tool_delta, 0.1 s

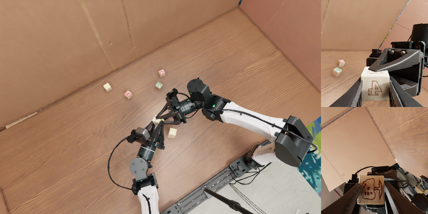R 1 715 177, -90 21 -38, 37 84 -40, 29. L -10 718 163, 35 -4 94, 81 -50 -32, 30. Camera 958, 0 95 30, 100 0 0

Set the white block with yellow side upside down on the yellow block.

R501500496500500500539 L500500500500500500489
